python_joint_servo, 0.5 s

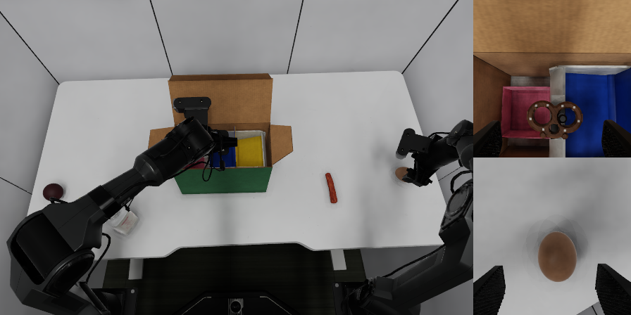R joints -31 110 -72 4 51 -93, 334 -485 89, 13 1 -99, 85 -51 10, 68. L joints -45 101 -85 23 61 -53, 352 73 209, 43 2 -90, 2 -100 -1, 73. Camera 1 -1 880, 42 -1 -91, -1 -100 0
right.servo_j([-0.544, 1.925, -1.263, 0.078, 0.894, -1.619])
right.gripper.move(0.068)
left.servo_j([-0.787, 1.763, -1.479, 0.408, 1.069, -0.931])
left.gripper.move(0.073)

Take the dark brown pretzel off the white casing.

right.servo_j([-0.561, 1.979, -1.344, 0.051, 0.937, -1.648])
right.gripper.move(0.069)
left.gripper.move(0.074)
